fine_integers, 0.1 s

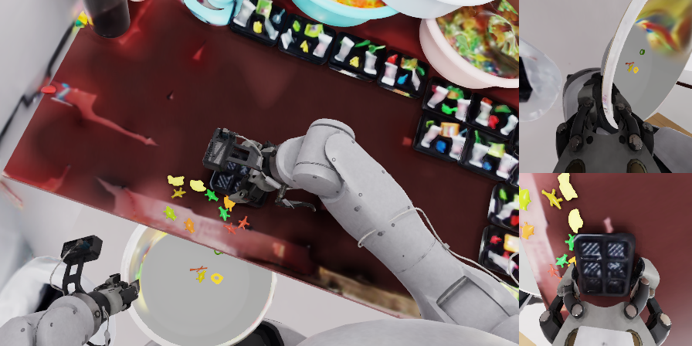R 404 42 14, 16 38 -91, 93 -37 1, 99. L 208 247 -78, 33 -46 -83, 13 -85 52, 7. Camera 151 193 854, 29 -21 -93, -6 -98 20
40420,4191,1361,-23670,-16127,-5144,9917,20751,24692,-7829,25785,2887,3920,733

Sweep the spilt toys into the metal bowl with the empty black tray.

36309,5602,1152,-23644,-16190,-5057,9590,20775,24700,-7791,25767,2904,3935,0
